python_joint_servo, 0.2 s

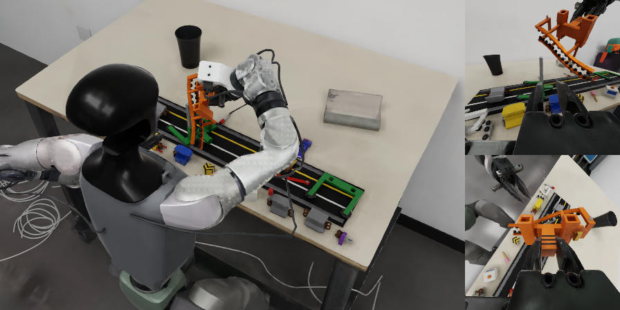R joints -93 -37 65 23 38 8 69, 315 53 204, -6 68 -73, 81 46 36, 18. L joints 33 66 -27 -32 -30 -36 24, 221 156 112, 96 -28 1, -28 -96 1, 21. Camera -354 -464 923, 56 39 -73, 57 -82 0
right.servo_j([-1.616, -0.639, 1.128, 0.397, 0.664, 0.133, 1.205])
right.gripper.move(0.018)
left.servo_j([0.574, 1.145, -0.463, -0.551, -0.526, -0.626, 0.417])
left.gripper.move(0.021)

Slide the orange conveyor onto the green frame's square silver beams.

right.servo_j([-1.621, -0.572, 1.072, 0.471, 0.774, 0.247, 1.154])
right.gripper.move(0.000)
